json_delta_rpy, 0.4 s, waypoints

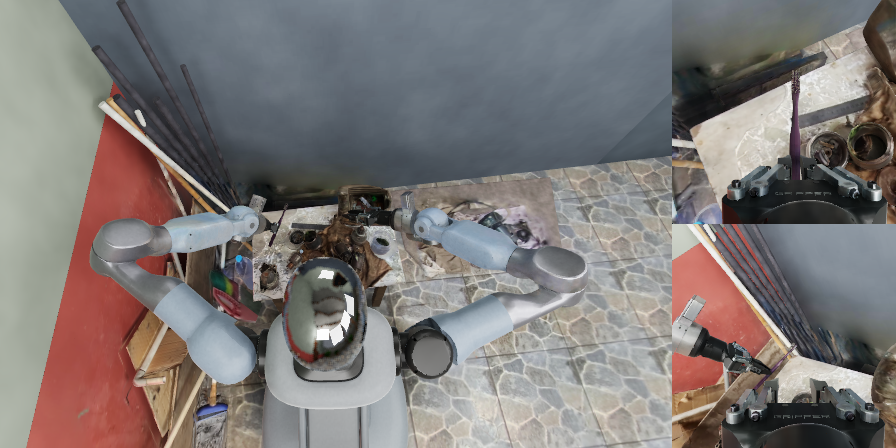R 481 -59 282, 37 82 -44, 68 -56 -48, 34. L 515 208 128, 39 -20 -90, -39 -92 3, 11. Camera -121 -19 1339, 47 0 -88, -1 -100 -1

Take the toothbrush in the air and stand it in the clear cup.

{"right": {"position": {"x": 0.2, "y": 0.0, "z": 0.0}}, "left": {"position": {"x": -26.2, "y": -111.8, "z": 57.6}, "rotation": {"roll": -11.2, "pitch": -22.3, "yaw": -6.4}, "grip": 0.00}}
